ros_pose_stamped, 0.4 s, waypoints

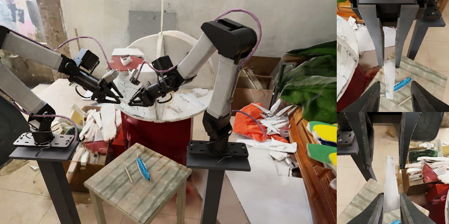R 161 15 706, 1 87 -49, 100 -2 -1, 17. L 154 67 721, -2 -85 -53, -100 1 2, 35. Camera -647 -187 1158, 85 6 -52, 7 -100 0
right_pose: {position: {x: 0.1608, y: 0.0154, z: 0.7057}, orientation: {x: -0.618, y: -0.604, z: -0.356, w: 0.357}}
right_gripper: {position: 0.0174}
left_pose: {position: {x: 0.1538, y: 0.0667, z: 0.7213}, orientation: {x: 0.619, y: -0.619, z: 0.333, w: 0.351}}
left_gripper: {position: 0.0345}

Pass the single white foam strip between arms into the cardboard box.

right_pose: {position: {x: 0.1610, y: 0.0151, z: 0.7054}, orientation: {x: -0.620, y: -0.604, z: -0.354, w: 0.355}}
right_gripper: {position: 0.0000}
left_pose: {position: {x: 0.1611, y: 0.0678, z: 0.7197}, orientation: {x: 0.624, y: -0.617, z: 0.338, w: 0.339}}
left_gripper: {position: 0.0341}
